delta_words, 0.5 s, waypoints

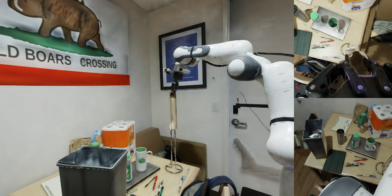R 190 30 1065, -28 96 10, 38 1 93, 39. Camera 602, 0 5 100, 100 3 0

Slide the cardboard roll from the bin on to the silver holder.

R left 1 down 193 away 6 tipaway 1 cw 1 close 1
